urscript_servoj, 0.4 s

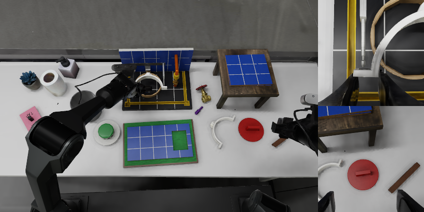R joints -31 47 -54 14 66 -21, 204 -359 281, 59 -10 -80, -17 -99 0, 57. L joints -32 117 -80 18 36 -44, 426 103 76, 42 -1 -91, 0 -100 1, 21. Camera 3 5 849, 42 -1 -91, -2 -100 0
servoj([-0.5337, 0.8178, -0.9421, 0.2404, 1.1517, -0.3749]) # right
rq_move(105) # right
servoj([-0.5661, 2.0482, -1.4006, 0.3173, 0.6321, -0.7606]) # left
rq_move(199) # left

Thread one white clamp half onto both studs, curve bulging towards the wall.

rq_move(104) # right
servoj([-0.5664, 2.0517, -1.4083, 0.3191, 0.6489, -0.7667]) # left
rq_move(255) # left
